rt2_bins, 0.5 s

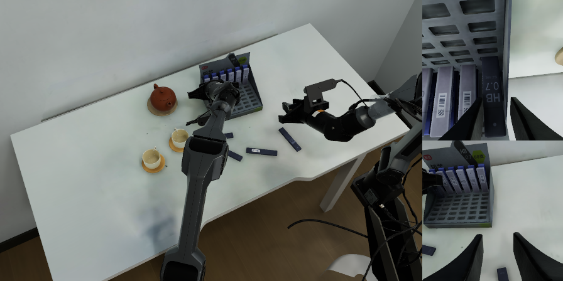R 316 -201 142, 86 2 -50, -4 -99 -10, 31. L 528 -27 85, 73 -11 -68, 18 98 4, 26. Camera -250 365 1123, 48 -25 -84, -46 -89 0

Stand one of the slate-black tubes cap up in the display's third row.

0 94 127 93 121 147 140 172 117 130 134 127 129 132 191
